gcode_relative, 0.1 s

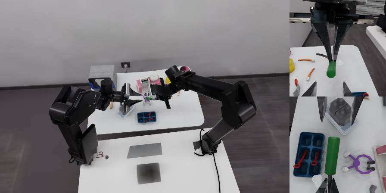R 266 -71 157, 2 63 -78, 99 7 8, 4. L 269 13 176, -7 -98 -17, -100 7 -3, 28. Camera -115 12 931, 46 -3 -89, -10 -100 -2

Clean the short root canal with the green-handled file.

T1 G91 G1 X0.0 Y0.0 Z0.0 A0.0 B0.0 C0.0 S0.0
T2 G91 G1 X-1.1 Y-7.2 Z-1.0 A0.0 B0.0 C0.0 S28.8
